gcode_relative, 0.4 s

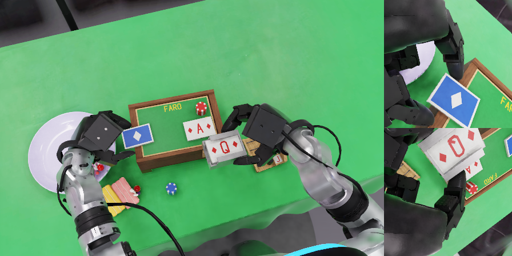R 261 -91 167, 2 71 -71, 100 -4 -1, 53, tips 12 47 133, 11 111 128, -32 41 64. L 373 99 94, -12 -75 -65, -99 13 4, 54, tips 1 -53 124, 1 -116 133, -39 -44 57. Camera 72 59 771, 38 -13 -92, -34 -94 0

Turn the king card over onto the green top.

T1 G91 G1 X0.0 Y0.0 Z0.0 A0.0 B0.0 C0.0 S35.7
T2 G91 G1 X0.1 Y1.0 Z-0.5 A-0.1 B0.2 C0.5 S60.6
